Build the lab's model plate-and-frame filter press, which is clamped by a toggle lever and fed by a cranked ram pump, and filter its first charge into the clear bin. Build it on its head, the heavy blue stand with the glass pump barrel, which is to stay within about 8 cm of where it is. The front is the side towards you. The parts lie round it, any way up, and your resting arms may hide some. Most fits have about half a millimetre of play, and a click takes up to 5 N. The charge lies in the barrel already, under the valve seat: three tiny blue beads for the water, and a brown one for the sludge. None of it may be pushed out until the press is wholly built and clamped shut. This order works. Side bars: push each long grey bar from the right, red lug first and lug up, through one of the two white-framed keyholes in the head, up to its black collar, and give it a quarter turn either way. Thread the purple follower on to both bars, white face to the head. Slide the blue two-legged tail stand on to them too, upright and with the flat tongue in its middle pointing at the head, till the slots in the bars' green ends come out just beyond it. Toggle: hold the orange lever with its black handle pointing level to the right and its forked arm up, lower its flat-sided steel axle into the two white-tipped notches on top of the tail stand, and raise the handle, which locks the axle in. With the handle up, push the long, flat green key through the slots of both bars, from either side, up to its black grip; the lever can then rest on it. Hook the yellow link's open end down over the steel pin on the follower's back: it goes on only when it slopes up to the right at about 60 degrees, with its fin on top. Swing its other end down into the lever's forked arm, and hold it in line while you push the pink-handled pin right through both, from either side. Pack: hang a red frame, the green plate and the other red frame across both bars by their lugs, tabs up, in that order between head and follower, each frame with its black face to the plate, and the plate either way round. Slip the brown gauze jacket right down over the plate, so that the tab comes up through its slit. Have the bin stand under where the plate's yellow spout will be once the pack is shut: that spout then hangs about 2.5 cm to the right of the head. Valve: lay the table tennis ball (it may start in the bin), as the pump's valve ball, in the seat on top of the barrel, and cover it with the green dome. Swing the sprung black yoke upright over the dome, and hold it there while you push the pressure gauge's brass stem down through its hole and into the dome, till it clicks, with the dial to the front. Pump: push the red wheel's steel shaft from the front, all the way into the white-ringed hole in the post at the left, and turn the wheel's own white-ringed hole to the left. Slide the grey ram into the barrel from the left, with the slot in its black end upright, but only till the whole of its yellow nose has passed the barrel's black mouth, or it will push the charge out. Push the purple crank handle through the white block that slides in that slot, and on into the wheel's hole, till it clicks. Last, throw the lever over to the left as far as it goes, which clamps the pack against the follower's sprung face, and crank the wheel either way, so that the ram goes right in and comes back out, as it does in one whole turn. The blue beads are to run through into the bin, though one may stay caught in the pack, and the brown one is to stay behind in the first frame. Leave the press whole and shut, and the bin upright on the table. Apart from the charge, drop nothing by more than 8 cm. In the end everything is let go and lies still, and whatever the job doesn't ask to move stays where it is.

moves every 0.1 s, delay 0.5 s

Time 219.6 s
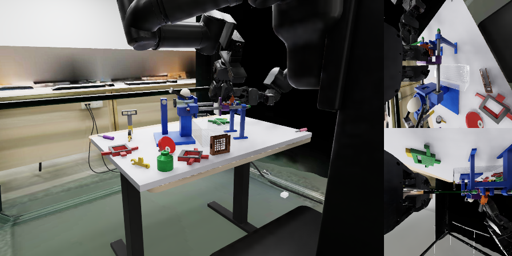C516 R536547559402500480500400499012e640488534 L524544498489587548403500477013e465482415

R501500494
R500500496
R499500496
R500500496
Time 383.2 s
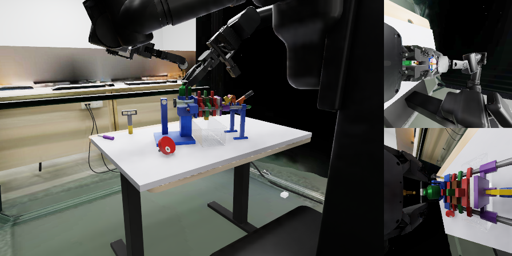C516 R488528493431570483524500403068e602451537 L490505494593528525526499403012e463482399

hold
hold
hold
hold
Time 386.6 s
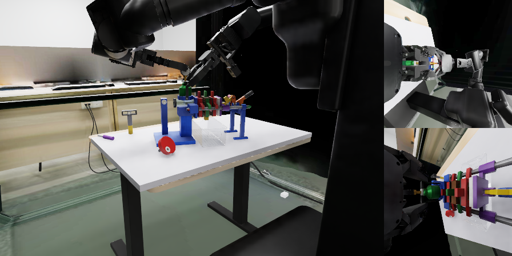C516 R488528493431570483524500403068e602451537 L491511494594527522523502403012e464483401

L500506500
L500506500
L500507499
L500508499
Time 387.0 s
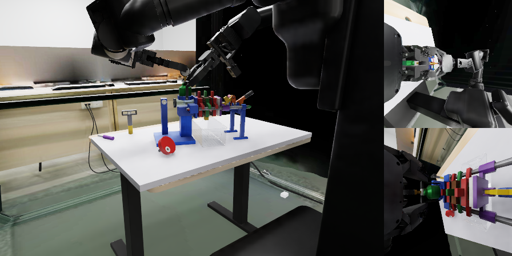C516 R488528493431570483524500403068e602451537 L491511494593527523523501403012e464483401

L500509499
L500506499
L500505499e499497501
L500505499e499497501
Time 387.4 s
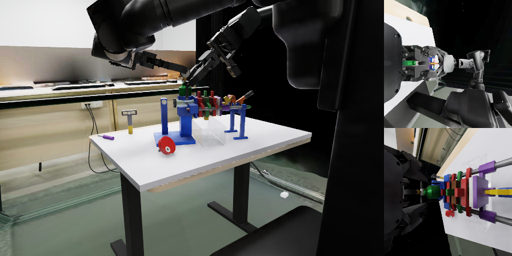C516 R488528493431570483524500403068e602451537 L491513494593527523524501403012e464484401

L500505499
L500505500
L500505500
L500505499
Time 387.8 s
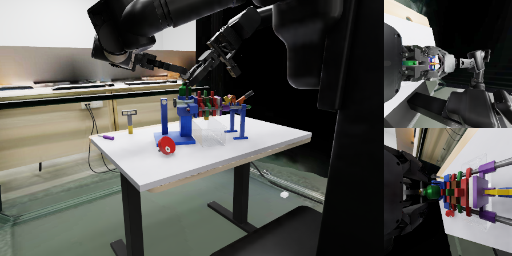C516 R488528493431570483524500403068e602451537 L491514494593527523524502403012e464484401

L500505499
L500505499
L500505499
L500505499
L500505500
L500505500
L500507499
L500509498
L500510498
L500510498
L500509499
L500509499
L500510499
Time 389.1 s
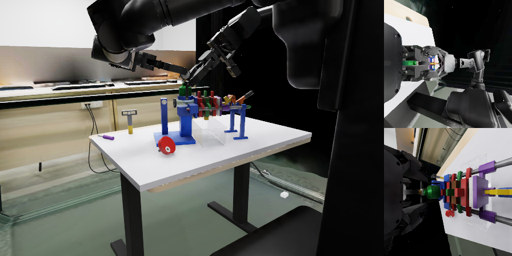C516 R488528493431570483524500403068e602451537 L491514494594527523523502403012e464483401

L501510499
L501509499
L500509499
L500510499
L501510499
L501509499
L500509499
L500510499
L501510499
R500500500500500500490 L500504499
L500499500
R500500500500500500515 L500500500499500501523
R500500500500500500515 L500501499499500501523
R500500500500500500513 L500501499500500500520
R500500500500500500507 L500500500500500500509
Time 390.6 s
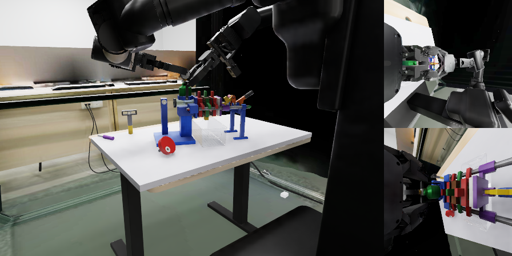C516 R488528493431570483524500403068e602451537 L491514494594526523523503403012e464483401

hold
hold
hold
hold
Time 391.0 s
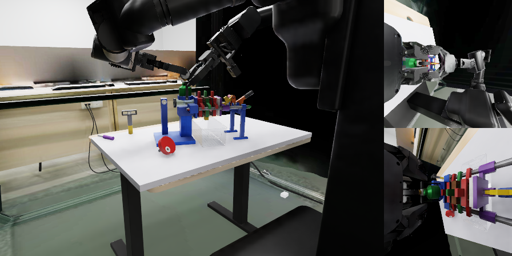C516 R488528493431570484524501403077e602451537 L491514494593527523524501403028e464483401

R511490502 L486497496
R521479505 L472493492500498500500
R526473505 L464490492500497501500
R516482501 L476492495
R519490503500499503500 L490500496500494502540
R528493508499499504500 L498507493499490503540
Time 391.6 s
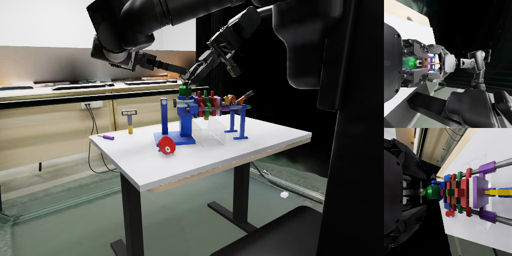C516 R489528494431570484523500403082e603450537 L490514493593527523524501403033e464483401

R535493510498500504500 L498512488498488503540
R523497503 L500508491498493501523
R523501503499499503500 L502509491498493501511
R529502507499499505500 L502511493498490502500
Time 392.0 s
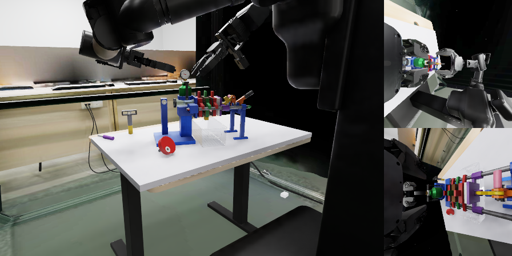C516 R498520497430569484523501403082e615446540 L480512491592529528529501404041e463481399

R536506511498500505500e550507494 L502514488497488503500
R525505503498499503500e531503495 L503510491498493502500
R525504504498499503500 L503509490498493501500
R529502507498499505500 L502511492498490502500
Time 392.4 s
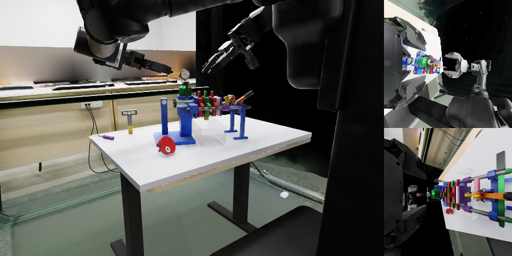C516 R507518500426566483523501403082e628447541 L479515488587532538540500408080e463478389

R536506511497501505500 L502514488497488503500
R524505503498500503500 L503509491498493502500
R524505504498500503460 L503509491498493501500
R529503506498499505460 L502511492498490502500
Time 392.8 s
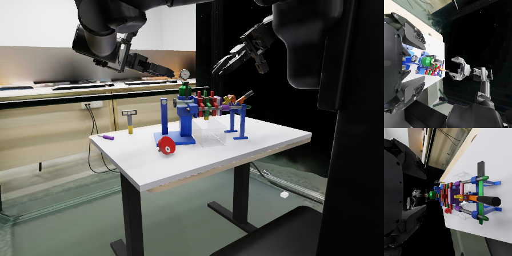C516 R518518505422560482523502403082e644450539 L479519486579536549553500415083e464474379

R537507511497500505460 L503514488497488502500
R524505504497500503460 L503509491498493501500
R523506505497500503460 L503509491498493501500
R529505506498499506470 L502510492498490503500
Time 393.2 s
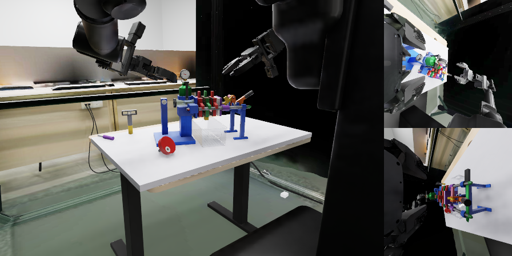C516 R529519509418555482523502403081e660454533 L479523483571540559564500423083e466469371

R536509511497501506482 L504513488497488503500
R524507507497501503494 L504509492498493501500
R524508506498501504500 L504510491498493501500
R529508507498500506500 L501511492498490502500
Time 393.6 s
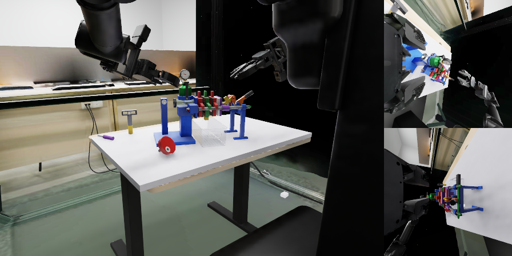C516 R540520513415549480524501403033e675459524 L479527480561543567574500433083e469463364

R537514510497501506500 L503513488497488503500
R524510507498500504500 L504509491498493502500
R520518501497501505500 L505510491498493501500
R521524495497500509500 L502512491498488502500
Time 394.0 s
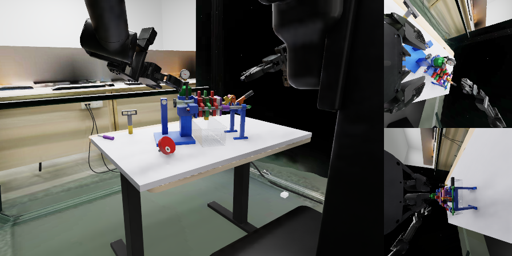C516 R551521517411541479524501403008e685461514 L480530477549547573583501444083e471458359

R526534494496500509500 L504514488498488502500
R511535489497500506500 L505513488497489502500
R496534482497500504500 L504513489497489502500
R488532475497499504500 L504513489498488503500
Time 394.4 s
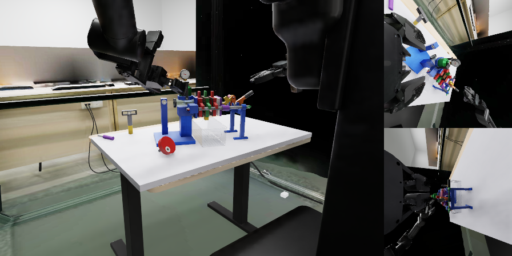C516 R561524520408532478523501403007e690463508 L480534474537550578589503455083e474453356

R494524483498499502500e465511530 L504510491498492501500
R501513491e484504513 L505512489497490501500
R503504499 L501515487497484504500
L506520483496482504500
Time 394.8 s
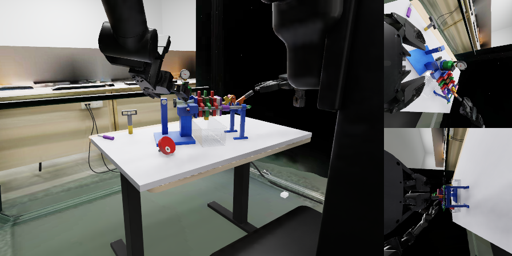C516 R565534517404520478523502403007e683465515 L479539471521554582596506472083e476450353

L507521483496482503500
L507521484497482503500
L508521484497482503500
L508521483496482503500
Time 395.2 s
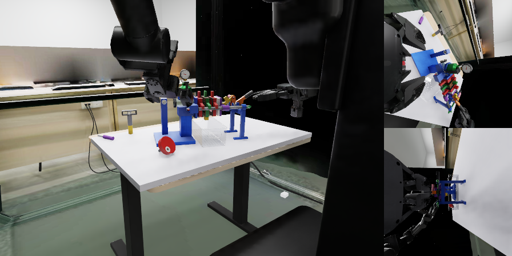C516 R563541512404516477524500403007e672468525 L479543467504556583599510488083e477448352

L508520484496482503500
L508520485497482503500
L508520485497482503500
L508519486497484502500
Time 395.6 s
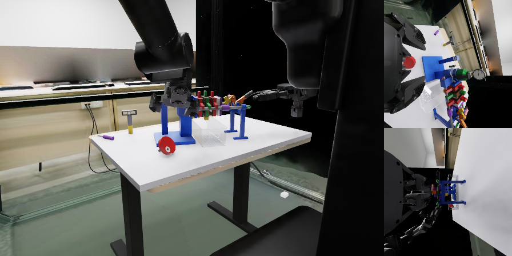C516 R563541512404516477523500403007e672468525 L479551461477559577597518515083e476452353

L506517488497486502500
L504514490498489502500
L504509495499494500500
L503507495499495500500
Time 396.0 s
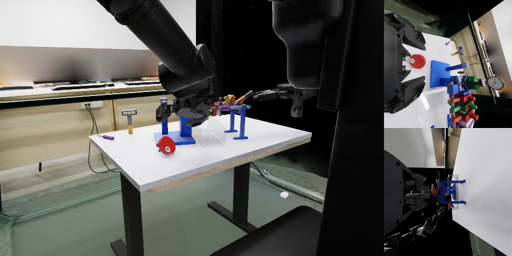C516 R563541512404516477524500403007e672468525 L479558454453560565588525540083e473464358

L501506494499494501500
L503507495499494501500
L502506495499495501500
L502506496499495500500e506513499
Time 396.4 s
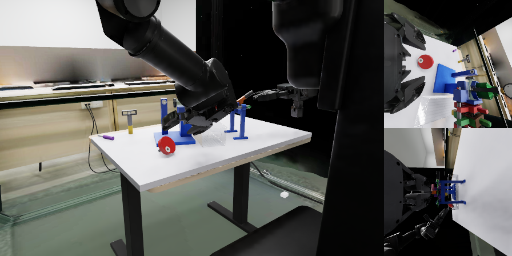C516 R563541512404516477524500403007e672468525 L481563450440560553578529555083e472477363

L502506495499495500500e506513498
L501506495499495501500
L501504497499497501500
hold
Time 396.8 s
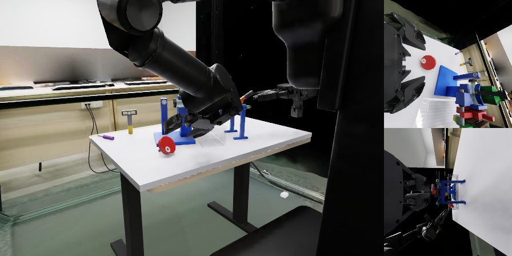C516 R563541512404516477524500403007e672468525 L481565448435559548573532560083e472482365

hold
hold
hold
L492506505
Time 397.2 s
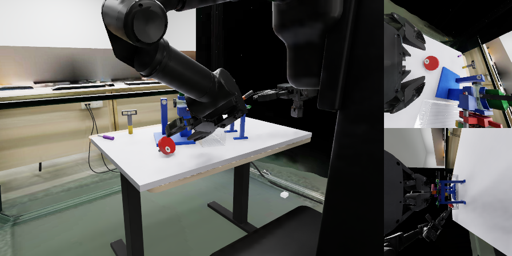C516 R563541512404516477524500403007e672468525 L482568446432559543569533564083e474486366

L485512509
L483512511
L487508510
L490506508
L491505507
L492504506
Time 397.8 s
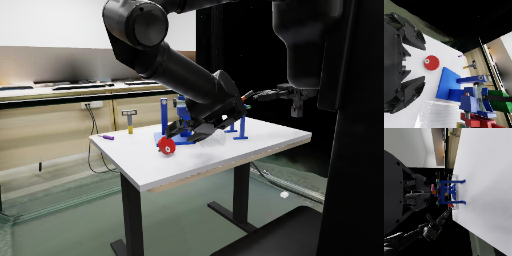C516 R563541512404516477524500403007e672468525 L480570447432560542569534564083e474487366

L494503505
L495502505e504504498
L495502505e504505497
L496503502
